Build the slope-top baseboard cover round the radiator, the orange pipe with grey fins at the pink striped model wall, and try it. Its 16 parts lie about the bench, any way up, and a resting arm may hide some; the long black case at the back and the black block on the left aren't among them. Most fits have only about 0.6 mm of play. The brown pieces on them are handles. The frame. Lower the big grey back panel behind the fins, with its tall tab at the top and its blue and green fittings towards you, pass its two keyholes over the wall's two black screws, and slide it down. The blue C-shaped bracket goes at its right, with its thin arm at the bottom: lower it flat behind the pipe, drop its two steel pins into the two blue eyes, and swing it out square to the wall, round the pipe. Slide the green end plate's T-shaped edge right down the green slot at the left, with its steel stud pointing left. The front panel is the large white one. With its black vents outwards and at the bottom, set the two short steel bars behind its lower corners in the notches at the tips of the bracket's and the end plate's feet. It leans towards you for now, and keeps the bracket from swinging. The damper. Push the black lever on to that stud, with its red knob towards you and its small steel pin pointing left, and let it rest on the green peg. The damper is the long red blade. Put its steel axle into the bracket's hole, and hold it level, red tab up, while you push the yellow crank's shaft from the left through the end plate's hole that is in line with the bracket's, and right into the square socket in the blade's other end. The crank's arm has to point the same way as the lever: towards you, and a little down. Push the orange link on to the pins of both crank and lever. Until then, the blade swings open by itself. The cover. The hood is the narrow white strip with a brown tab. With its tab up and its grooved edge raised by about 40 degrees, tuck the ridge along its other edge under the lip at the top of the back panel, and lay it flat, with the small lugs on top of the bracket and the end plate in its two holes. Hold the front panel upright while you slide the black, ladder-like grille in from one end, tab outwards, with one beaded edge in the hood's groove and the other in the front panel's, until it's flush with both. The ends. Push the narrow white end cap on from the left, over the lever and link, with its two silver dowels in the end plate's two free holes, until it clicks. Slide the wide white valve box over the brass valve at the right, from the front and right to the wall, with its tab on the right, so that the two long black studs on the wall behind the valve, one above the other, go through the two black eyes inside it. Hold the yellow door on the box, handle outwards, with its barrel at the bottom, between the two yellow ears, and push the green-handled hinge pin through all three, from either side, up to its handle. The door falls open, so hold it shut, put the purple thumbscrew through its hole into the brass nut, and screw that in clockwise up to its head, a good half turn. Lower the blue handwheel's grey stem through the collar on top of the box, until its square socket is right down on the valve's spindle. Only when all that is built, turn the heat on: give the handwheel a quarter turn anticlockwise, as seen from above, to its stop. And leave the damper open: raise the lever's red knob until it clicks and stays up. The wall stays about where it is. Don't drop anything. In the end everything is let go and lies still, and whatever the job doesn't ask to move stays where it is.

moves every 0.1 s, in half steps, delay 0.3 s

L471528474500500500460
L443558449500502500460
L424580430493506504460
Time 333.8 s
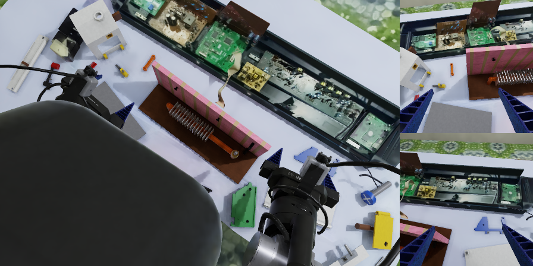C580 R560694270535559573590499457104e503649164 L452695313553559561575502434103e375629221

L426576431491508504463
L428574433491508504476
L429574434492510503491
L428576433491510504500
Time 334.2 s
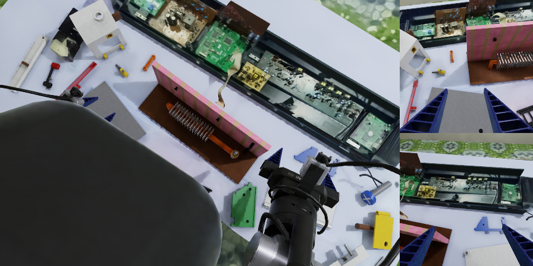C580 R560694270535559573590499457104e503649164 L439707302555560558572501431044e369621223

L428576433492510505500
L429574434492512505500
L428574433492514505500
L462576463493510504500
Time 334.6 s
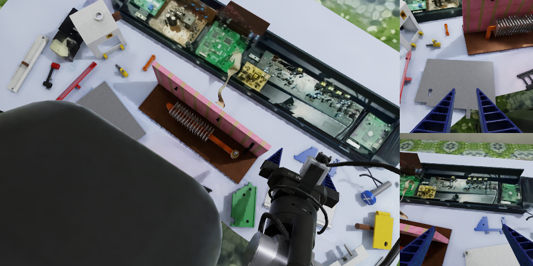C580 R560694270535559573590499457104e503649164 L425721289558564551567499426035e362618230

L496580491495506503500
L510544505
L502516499
hold
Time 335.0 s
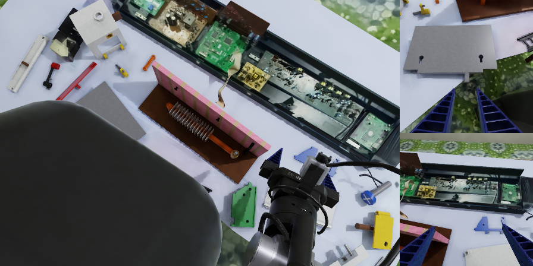C580 R560694270535559573590499457104e503649164 L417737281559567544562497422035e361621236

hold
hold
hold
hold
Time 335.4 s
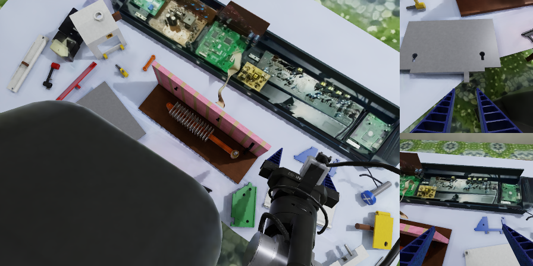C580 R560694270535559573590499457104e503649164 L417739281559568544562497421035e363626238

hold
L504502502
L505504504
L506506506
L504506502
L506506501
L506508501
L506508506
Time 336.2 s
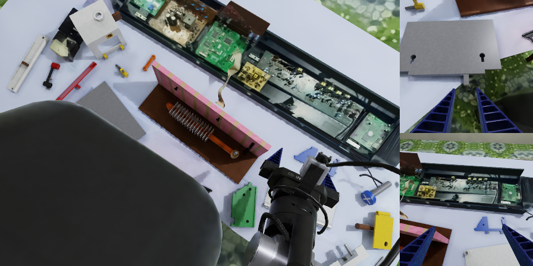C580 R560694270535559573590499457104e503649164 L418740282560567544562497421035e363627238

L505506504
L504506502
L504508502498500501500
L505508504
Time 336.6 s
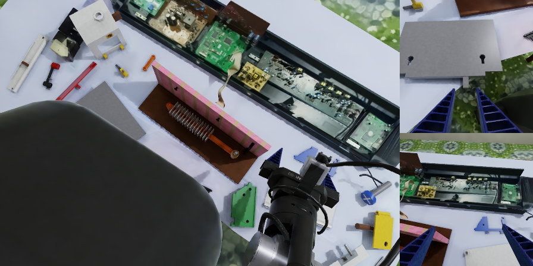C580 R560694270535559573590499457104e503649164 L420741283559567544562497421035e364628239

L505506504
L505506504
L505508504
L507508503
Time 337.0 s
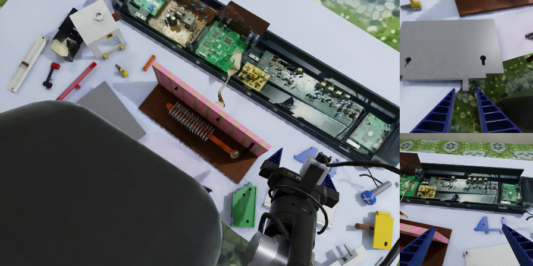C580 R560694270535559573590499457104e503649164 L421742283559568544562497421035e365629239

L504506502
L504506502
L505508504
L505508504
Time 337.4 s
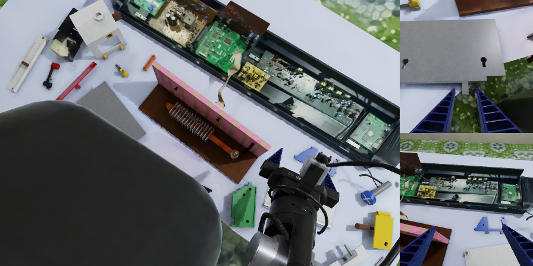C580 R560694270535559573590499457104e503649164 L422743284559568544562497421035e366631240

L504506502
L504508502
L504510502
L501506502
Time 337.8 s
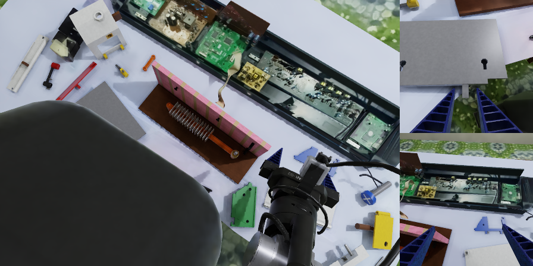C580 R560694270535559573590499457104e503649164 L423745285559568544562497421035e367632240

L500506500
L500506500
hold
hold
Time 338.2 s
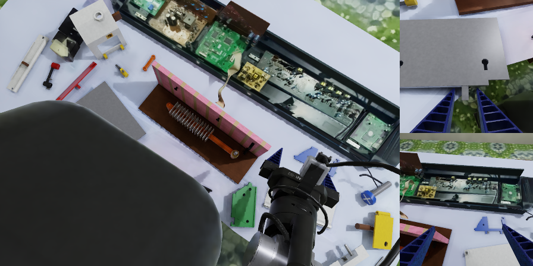C580 R560694270535559573590499457104e503649164 L423746285559568544562497421035e367633241

L499500498500500500466
L499500498500500500466
L500500500498500501480
L500500500498500501492
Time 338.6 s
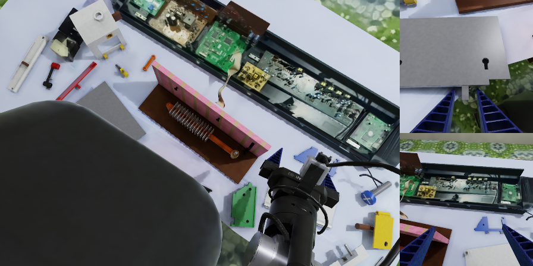C580 R560694270535559573590499457104e503649164 L424746285559568544562497421021e368633241

L497502499500500500492
L497502499500500500491
hold
hold
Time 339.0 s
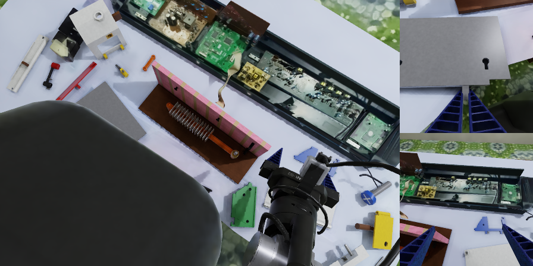C580 R560694270535559573590499457104e503649164 L424746285559568543562496421010e367633241

hold
hold
R451486501505490523460 L499470498
R398474502512480545460 L501438497
R389464498510478548460 L534412478504510483491
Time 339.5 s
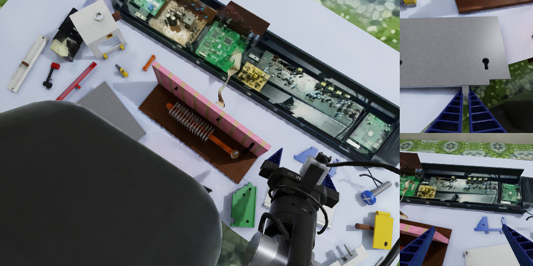C580 R560694270535559573590499457104e505648162 L424746285559568543562496421010e366632241

R388468497508478549460e556470461 L566404455505518471491
R387464499506478549470e556476473 L585406452504520469491
R386468498502476551487 L594406465505520468491
R384466501502476551500 L601406487505520468491
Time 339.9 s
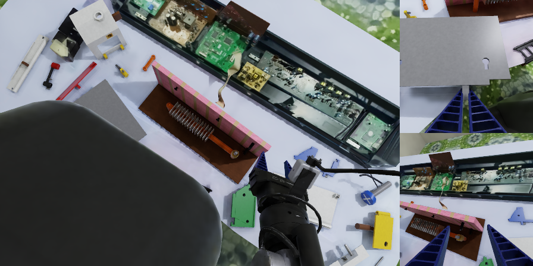C580 R536687271501559581589536473042e513644156 L430731280568562540556491417010e362625240

R387472499497476550500 L604412499504518469491
R385470499494474549500 L610414515505518471491
R386468500494474549500 L611418521505518471491
R433484500495484529500 L612422532506516472491
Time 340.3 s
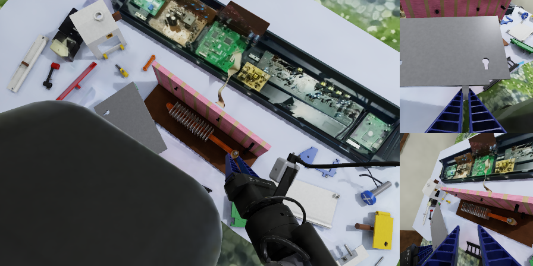C580 R511680271465552578572568487029e522642155 L450713276584544531541483411010e359623246

R484498501499496506500 L611426538505516475491
L610428545505514475491
L611430550505514475491
L566458528503508486491
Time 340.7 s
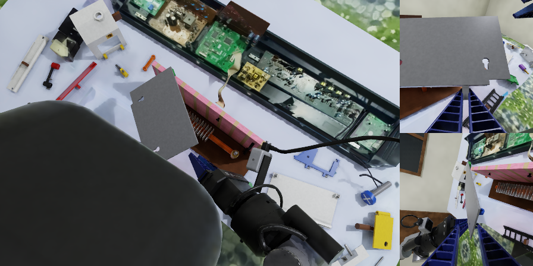C580 R497676271446545571557582492029e526645159 L472699282594527521527479406010e362629257

L520484509
hold
L500496500
L500496500
